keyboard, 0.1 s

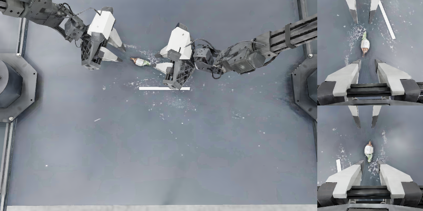R -3 778 309, -80 55 24, 28 -1 96, 26. L -112 777 329, 68 71 -20, -26 -2 -97, 27. Camera 815, 0 97 23, 100 0 0

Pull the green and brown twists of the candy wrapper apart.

R> f1 x1 L> x1
